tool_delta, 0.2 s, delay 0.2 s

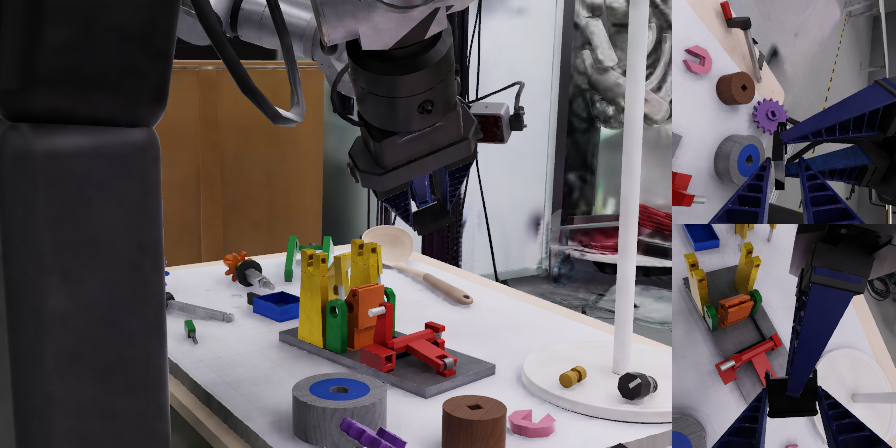R 91 187 959, 13 71 69, 91 -36 20, 40. L 91 187 975, 10 48 -87, -22 -85 -49, 23. Camera 385, 0 21 98, 100 0 0

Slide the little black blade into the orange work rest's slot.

R500500500500500500460 L499499505500500500501
